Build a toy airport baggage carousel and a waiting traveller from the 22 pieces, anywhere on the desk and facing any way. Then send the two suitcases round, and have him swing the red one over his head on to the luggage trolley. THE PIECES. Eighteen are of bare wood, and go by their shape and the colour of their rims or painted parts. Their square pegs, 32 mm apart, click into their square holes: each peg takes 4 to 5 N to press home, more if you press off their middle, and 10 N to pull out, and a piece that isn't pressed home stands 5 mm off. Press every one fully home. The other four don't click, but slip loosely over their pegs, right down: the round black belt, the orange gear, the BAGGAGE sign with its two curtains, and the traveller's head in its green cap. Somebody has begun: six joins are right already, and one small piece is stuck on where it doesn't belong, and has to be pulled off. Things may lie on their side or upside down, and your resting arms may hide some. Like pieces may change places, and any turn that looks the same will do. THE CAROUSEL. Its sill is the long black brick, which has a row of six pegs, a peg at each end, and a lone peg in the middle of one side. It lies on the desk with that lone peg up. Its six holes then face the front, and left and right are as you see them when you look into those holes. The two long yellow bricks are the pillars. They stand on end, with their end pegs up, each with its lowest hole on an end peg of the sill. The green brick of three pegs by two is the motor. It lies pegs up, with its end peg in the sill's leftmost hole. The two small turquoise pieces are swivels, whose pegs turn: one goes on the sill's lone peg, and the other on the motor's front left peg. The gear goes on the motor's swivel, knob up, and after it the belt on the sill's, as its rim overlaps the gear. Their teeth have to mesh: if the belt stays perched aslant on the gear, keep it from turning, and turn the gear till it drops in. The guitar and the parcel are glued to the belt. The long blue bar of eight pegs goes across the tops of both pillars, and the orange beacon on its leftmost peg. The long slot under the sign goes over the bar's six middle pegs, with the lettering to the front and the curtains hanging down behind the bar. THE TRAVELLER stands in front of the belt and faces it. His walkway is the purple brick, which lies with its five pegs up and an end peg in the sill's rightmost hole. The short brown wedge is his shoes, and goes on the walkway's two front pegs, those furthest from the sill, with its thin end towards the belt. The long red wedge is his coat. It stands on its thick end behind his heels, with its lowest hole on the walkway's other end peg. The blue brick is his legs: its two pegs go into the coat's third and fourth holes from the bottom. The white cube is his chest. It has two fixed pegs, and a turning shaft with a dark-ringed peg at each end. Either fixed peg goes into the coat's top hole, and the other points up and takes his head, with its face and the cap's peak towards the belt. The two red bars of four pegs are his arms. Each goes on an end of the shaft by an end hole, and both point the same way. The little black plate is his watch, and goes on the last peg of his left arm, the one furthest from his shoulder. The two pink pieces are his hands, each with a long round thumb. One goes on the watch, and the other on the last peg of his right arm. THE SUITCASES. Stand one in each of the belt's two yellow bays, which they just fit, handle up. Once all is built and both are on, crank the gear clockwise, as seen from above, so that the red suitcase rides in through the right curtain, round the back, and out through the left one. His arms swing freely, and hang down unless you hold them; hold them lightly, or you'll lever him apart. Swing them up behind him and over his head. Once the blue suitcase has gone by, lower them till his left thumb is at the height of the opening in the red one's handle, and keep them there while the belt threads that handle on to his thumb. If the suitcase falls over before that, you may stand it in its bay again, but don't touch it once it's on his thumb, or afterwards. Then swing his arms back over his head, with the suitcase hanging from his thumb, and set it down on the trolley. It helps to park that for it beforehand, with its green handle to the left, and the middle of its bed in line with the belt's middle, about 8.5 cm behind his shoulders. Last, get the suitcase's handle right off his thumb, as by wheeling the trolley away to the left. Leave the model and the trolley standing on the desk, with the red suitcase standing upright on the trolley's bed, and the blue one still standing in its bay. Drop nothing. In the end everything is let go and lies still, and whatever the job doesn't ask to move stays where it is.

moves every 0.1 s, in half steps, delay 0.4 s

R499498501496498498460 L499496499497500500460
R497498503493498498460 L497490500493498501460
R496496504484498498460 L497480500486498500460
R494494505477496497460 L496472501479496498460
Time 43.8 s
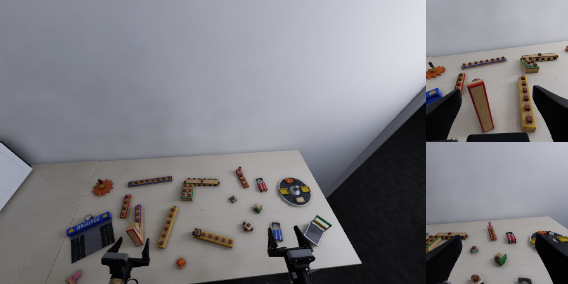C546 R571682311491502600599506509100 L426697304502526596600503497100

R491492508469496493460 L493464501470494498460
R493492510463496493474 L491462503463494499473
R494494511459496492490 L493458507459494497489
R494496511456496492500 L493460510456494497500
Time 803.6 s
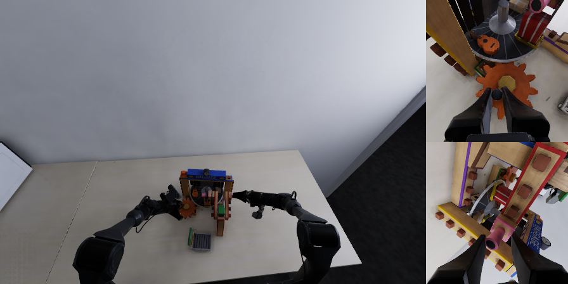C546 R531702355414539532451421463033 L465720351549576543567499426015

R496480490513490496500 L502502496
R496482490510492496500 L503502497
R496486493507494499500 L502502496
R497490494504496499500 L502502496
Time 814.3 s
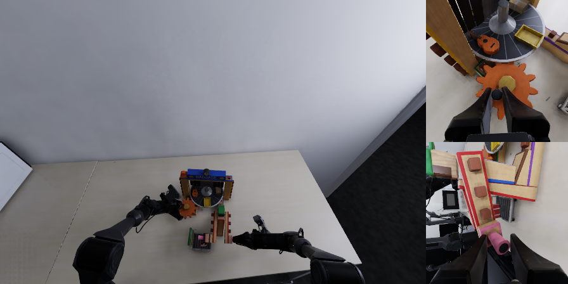C546 R528711307412546514547588505030 L465720351549576543567499426015

L499496501503500500510
L501486507
L503482509
L504480510
R501500501 L504480510
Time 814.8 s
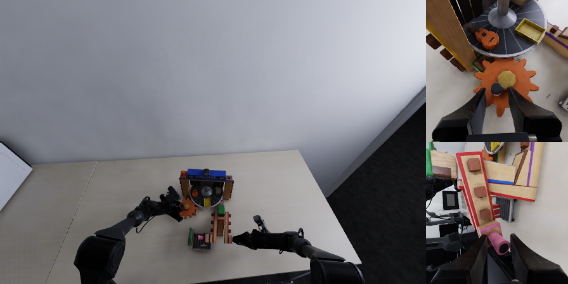C546 R528711307412546514547588505030 L464722349548578541568498426031

R504500504503498500500 L504480510504498496500
R503504503506494500500 L498468504504498496500
R501506501509492497500 L492458500504498496500
R499510499510488496500 L486440485506502497500
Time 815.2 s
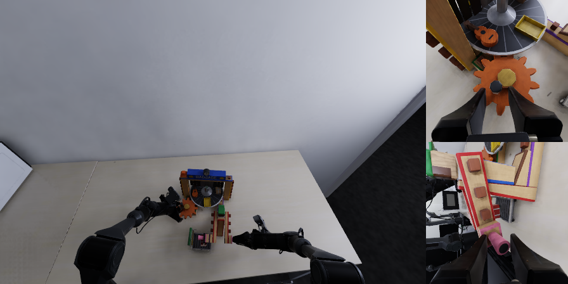C546 R528711308412546514547588505030 L464723349547578542567499426031

R499512499513486496500 L482422473506506497500
R500514500514484495500 L504430463507520502500
R499514499514484495500 L528442457507534507500
R500516497516486496500 L542456455510542513500
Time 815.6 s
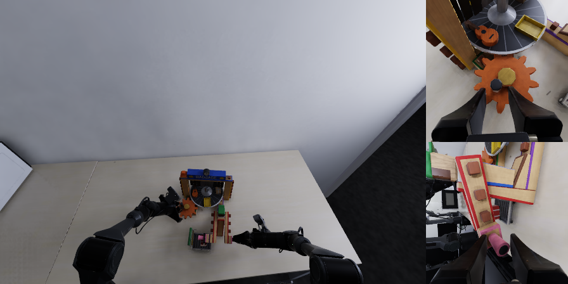C546 R528712309412546514547588510030 L463721348547578542567499426031

R499516496516486496500 L549460453511546514500
R499516496517484495500 L548458458512546513500
R499516496516486496500 L545458460512546513500
R499516496514488495500 L542460460514546515500
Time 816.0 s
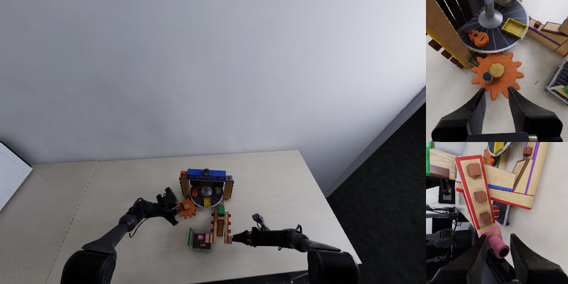C546 R528714310412547512548585520030 L464715341549580535556503417031

R499514496513488496500 L538462459515546516500
R499512496507490496500 L535464459515546516500
R499512493504490496500 L532464459515546516500
R499508493503492497500 L529466461515546516500
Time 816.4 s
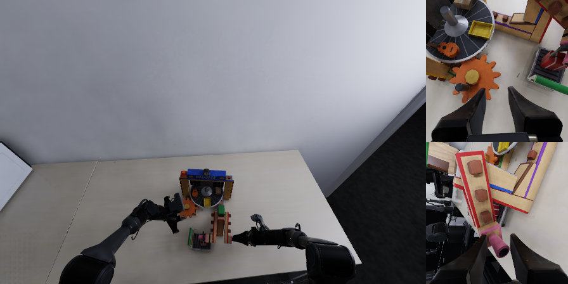C546 R528716311412547511548582531030 L470713333549584525533509406031

R498508489500494497500 L525466463515546516500
R499506487 L521468464516544517500
R499506487 L518470464516544517500
R499506487 L514472465518542519500
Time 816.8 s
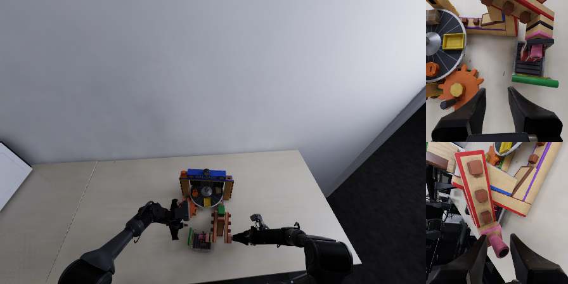C546 R529717312413547511548580536030 L474712325545588517507515401031

R499506487 L511472468516542520500
R499506487 L508472471518542519500
R499506487 L508474473518542519500
R499506487 L505476476519542520500
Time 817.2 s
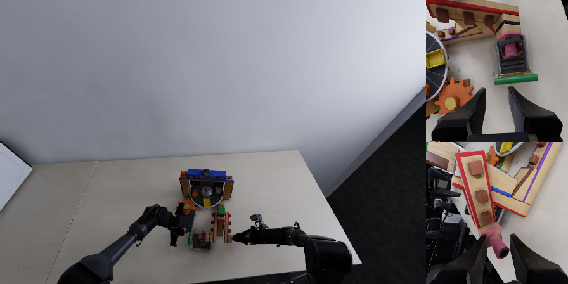C546 R529717312413547511548580537030 L476711318537592511481519404031

R498504489 L505476479519542520500
R497504491 L500476483522540520500
R499502493 L500476486521540519500
R499502493 L500478489522540520500
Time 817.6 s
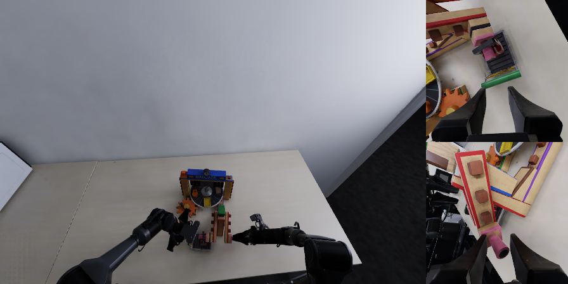C546 R529717312413548511548580537030 L477711313527596509456521413031

R499502493 L500480489522540520500
R499502493 L502478490522540518500
R499502493 L500480492522538518500
R499502493 L502482493523540519500
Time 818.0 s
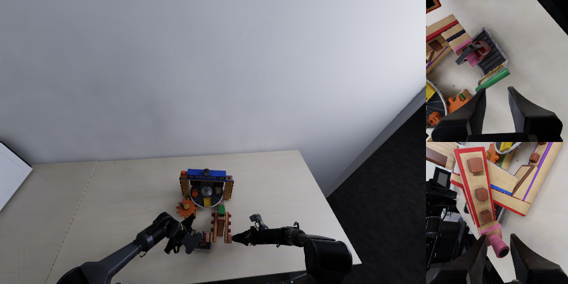C546 R528718312413548510548579537030 L476711309517598513435520427031

R499502493 L500484494523540519500
R500502494 L502484496523538519500
R500502494 L503484497522538518500
L507482499524538516500
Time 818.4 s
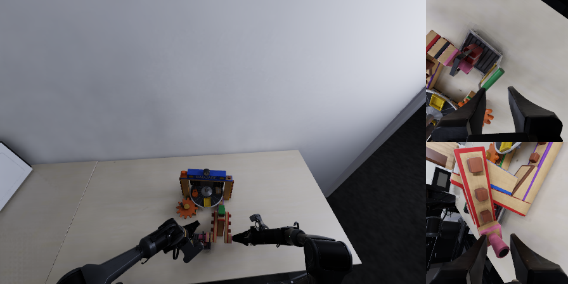C546 R528718312413548510548579537030 L476711308509598520418518446031

L510480499524540516500
L511480500525540515500
L514478500525540515500
L516478502524538513500
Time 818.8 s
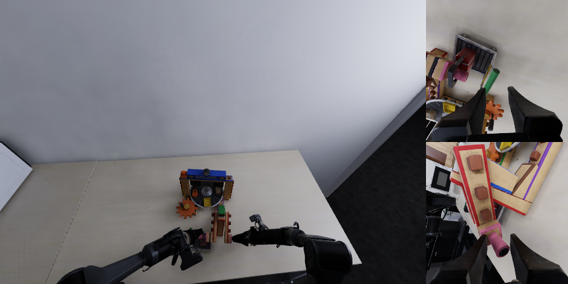C546 R528718311413548509548580537030 L476711307502596529407512466031

L520478503524536511500
L520484506520530506500
L520490509517526503500
L515496510511516500500
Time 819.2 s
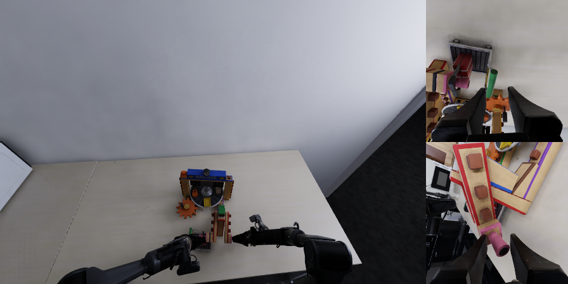C546 R528718311413548509548580537030 L477711306499592540401504489031

L511500512507508499500
L508502512
L505502511
L505498511
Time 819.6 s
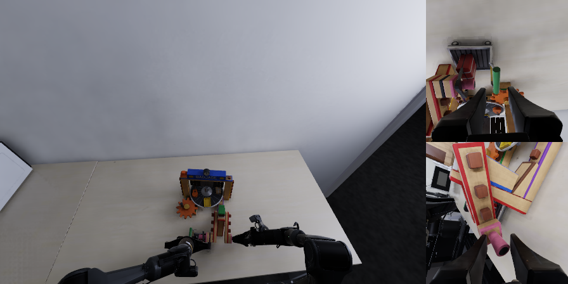C546 R528718311413548509548580537030 L479711307501588547400499503031

L505492509
L504488507
L504488507
L503488506
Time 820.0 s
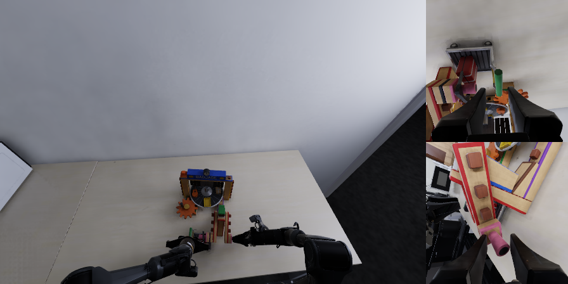C546 R528718311413548509548580537030 L480714308501588548400498506031

L503488506
L504488504
L505486506
L505486506
L504498516503498494500
L505506523504498493500
L505508526504500493500
L506506524504500493500
L506504521503500494500
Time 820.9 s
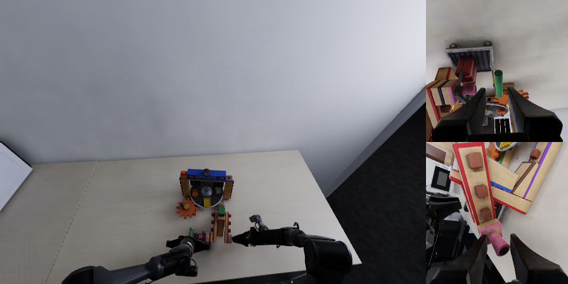C546 R528718311413548509548580537030 L480714309501588548400498506031

L508502520503498494500
L507502519503498494500
L505496514503498494500
L505496514504498496500
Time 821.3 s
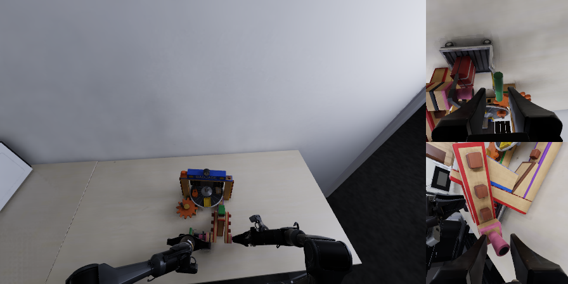C546 R528718311413548509548580537030 L480718312503588548400499507031

L504496516504498496500
L504496516503498494500
L504492513503498494500
L505488509503500494500
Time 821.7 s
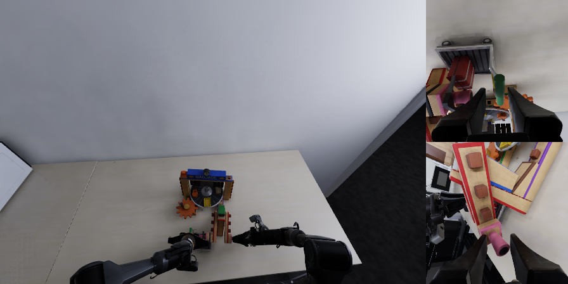C546 R528718311413548509548580537030 L480720313503587548400500507031

L504488507
L504488507504498496491
L504486507504498496491
L505486506504498496495
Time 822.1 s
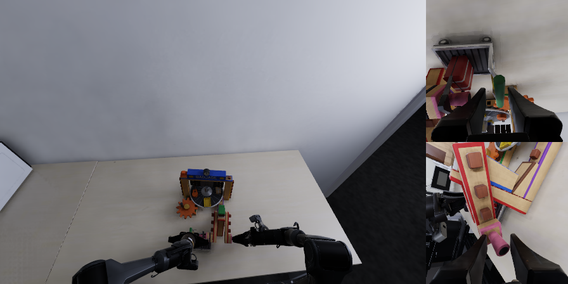C546 R528718311413548509548580537030 L480721314503587549400500506031

L504486504
L504486504
L504486504
L505486506502500496487
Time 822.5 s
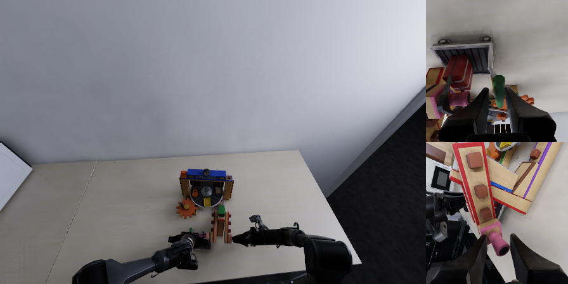C546 R528718311413548509548580537030 L480721315503587549400500506023

L505486506502500496487
L507488504502500496493
L506488503
L506488503
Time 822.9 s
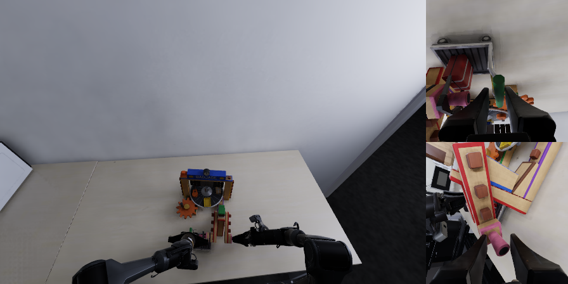C546 R528718311413548509548580537030 L480721315503587549400500506016

L506488503
L506488503
L506488503
L506488503
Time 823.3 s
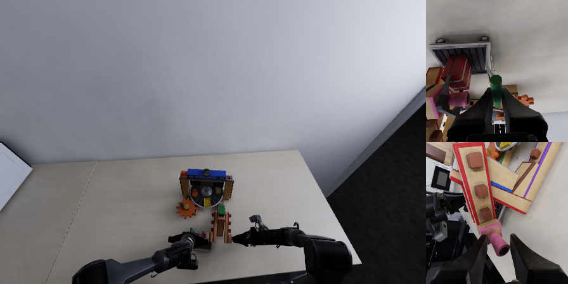C546 R528718311413548509548580537030 L480721315503587549400500506012

L506488503
L506490503
L506490503
L506490503
L506490503
L504490504
L501490504
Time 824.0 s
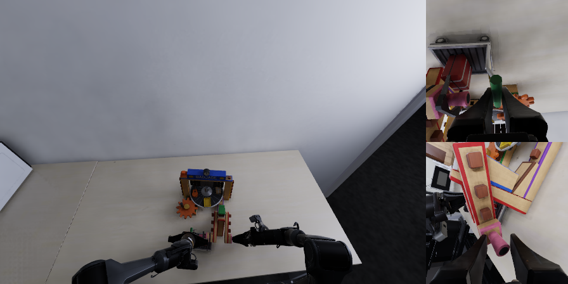C546 R528718311413548509548580537030 L480721315503587549400500507012

L498490504
L496492504
L493494504
L493496504
R500502503504496499500 L494498503
R500504503509494497500 L494500503
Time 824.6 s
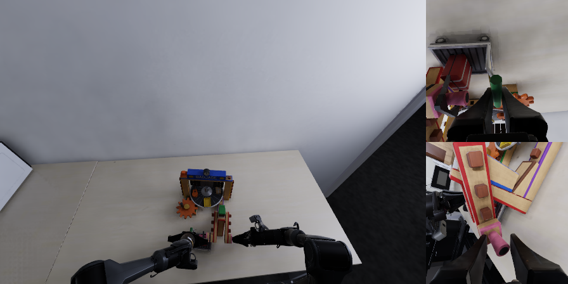C546 R528718311413548509548580537030 L479720315504587549400500507012

R500506506510492496500 L497500503
R501508510511490495500
R501506510509492495500
R503504509507496496500
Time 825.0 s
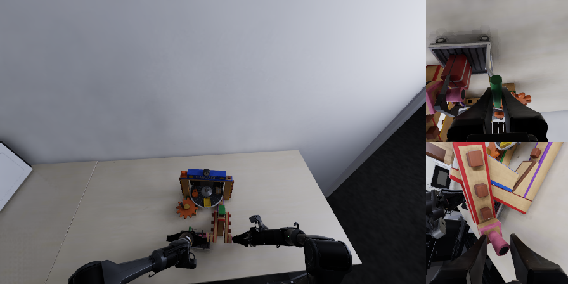C546 R528718311413548508548579538030 L478720315503587549400500506012

R501502507
R501502507
R501502507
R501502507
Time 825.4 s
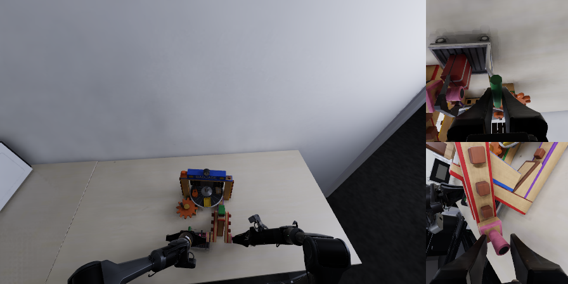C546 R528719311413549506547577543030 L478720316504587549400501506012

R501502507
R501502507
R501500507
R503500506
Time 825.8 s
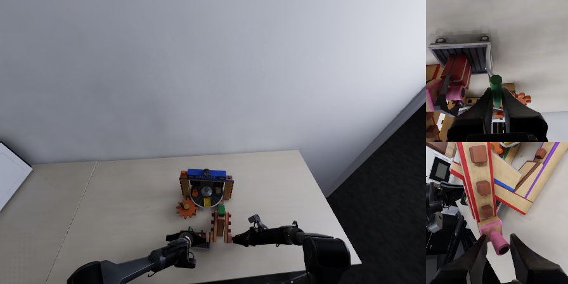C546 R528719311413549506547577544030 L478720316504587549400501506012

R501500504
R501500504
R501500504
R501500504
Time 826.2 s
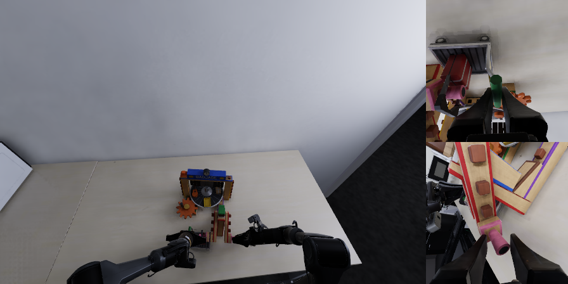C546 R528720311414550506547576545030 L478720316504587549400502506012

R501500504
R501500504
R501498504
R501498504
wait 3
L496500501
L493502501
L489502500
L486504500
L482504501
L479504501
L474502502
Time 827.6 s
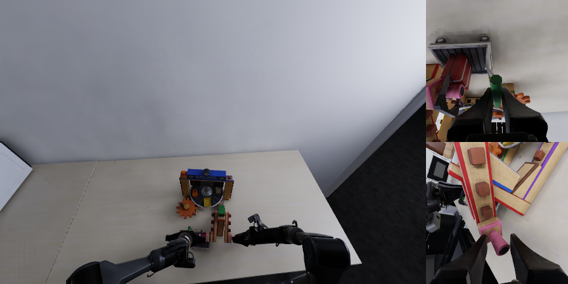C546 R528719311414550507548576545030 L477720316504587549400502506012

L472502502
L469502502
L470500501
L479500501
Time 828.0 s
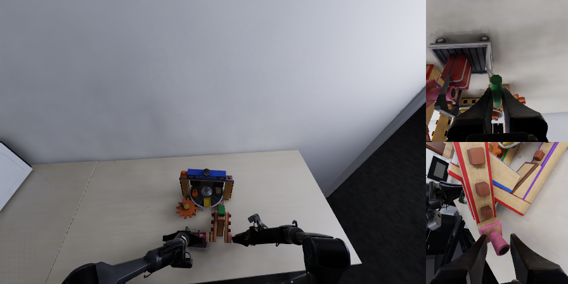C546 R528719311414550507548576545030 L473720316504587549400502505012

L484500501
L486502500
L486502500
L486502500
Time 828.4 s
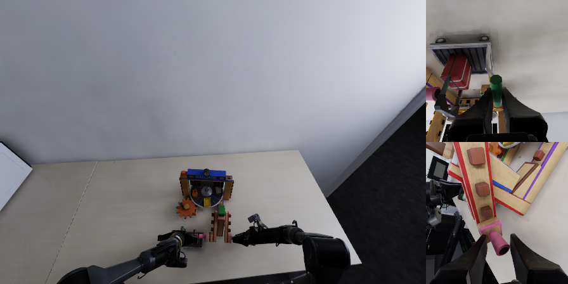C546 R528719311414550507548576545030 L468720316504587550400502505012

L486502500
L489502500
L492502497
L496502496
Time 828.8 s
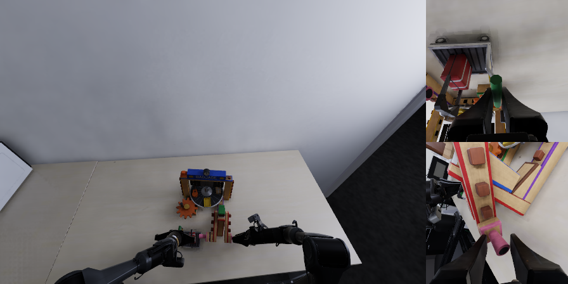C546 R528719311414550507548576545030 L465720317504586550400502506012

hold
hold
hold
hold
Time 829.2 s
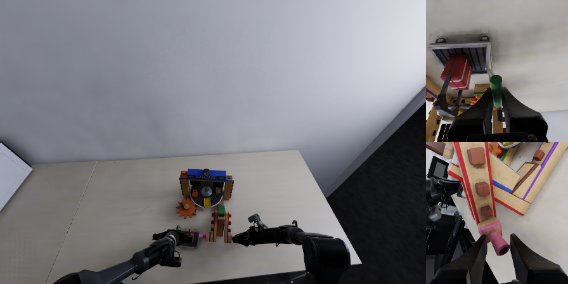C546 R528719311414550507548576545030 L464720317504586550400501507012

hold
hold
hold
hold
hold
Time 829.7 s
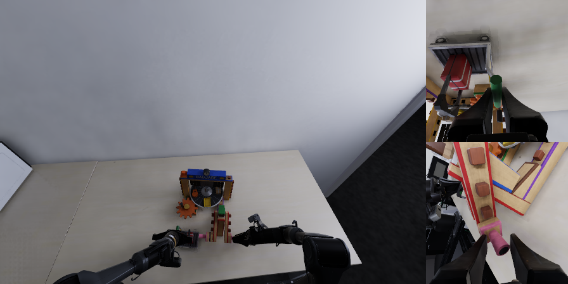C546 R528719311414550507548576545030 L464720316505587550400502507012

R500504503504498499500 L501502501
R500506506506494497500 L501504501
R500512508513488493500 L501506501
R501516510517484492500 L500508500
R501522510520476486500 L499508501
R501526510523470481500 L499506501
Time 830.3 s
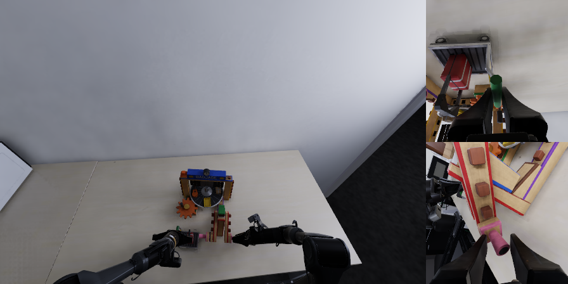C546 R528719312414550507547575546030 L464720316505587550400502507012

R502530511523466478500 L499504501500500503511
R502532511525464477500 L499504501500500503511
R502534517523464478500 L497504503500500503514
R504534521523466478500 L497504503501502504508
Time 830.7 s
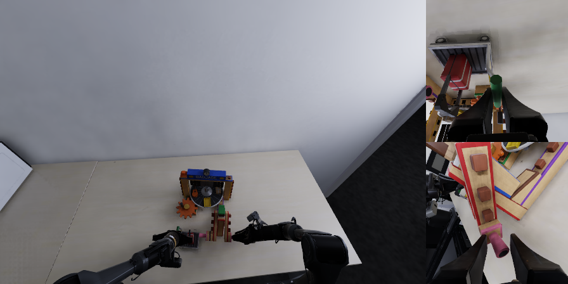C546 R529721315415553504546568558030 L464721316506587549400503506012

R505532526520472484500 L496494496
R505532528519476488500 L495484489
R506528533517482492500 L491464479
R506526536516484493500 L490448469
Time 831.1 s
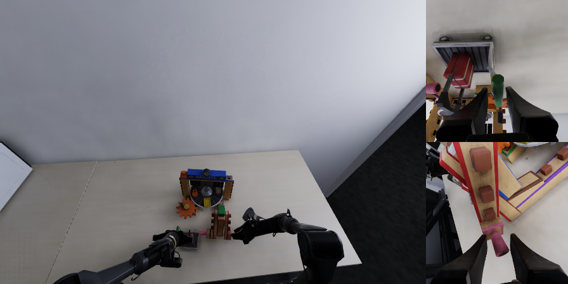C546 R529724318421562496539555574030 L464721316506587550400504506029

R505522534511488495500 L479440492504490504500
R503520530510490496500 L470438520508480503500
R502518523507492496500 L468450533510478502500
R502514520506494497500 L460454546513474502500
